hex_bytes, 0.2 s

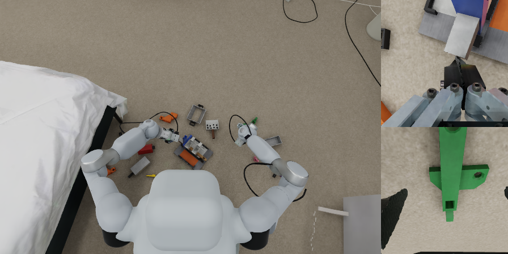R 379 1437 497, 24 89 38, -77 -6 64, 100. L -76 1422 433, 49 87 8, -31 26 -92, 0. Camera 1495, 0 94 34, 100 0 0

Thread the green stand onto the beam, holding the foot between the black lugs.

7E77EC84485377877C002800800800800800800FEC
